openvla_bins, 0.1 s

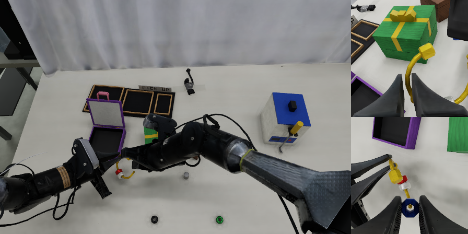R -90 119 581, -63 37 69, 78 24 58, 17. L -161 110 616, 66 -21 72, 54 80 -26, 4. Camera 655, 0 -56 -83

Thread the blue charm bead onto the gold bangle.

128 129 128 128 128 128 7 128 128 128 128 128 128 0
